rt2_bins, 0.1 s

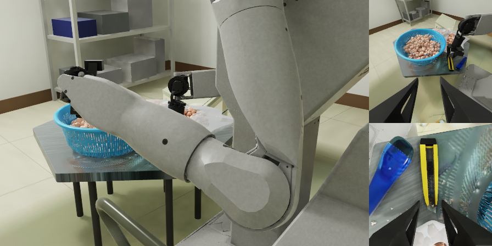R 390 -6 17, -7 27 -96, 84 53 9, 47. L 358 290 240, 55 -65 -53, -76 -65 0, 46. Camera -439 855 571, 62 -69 -36, -75 -66 -1

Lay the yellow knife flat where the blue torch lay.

0 125 131 129 122 124 129 102 128 128 128 128 128 128 121
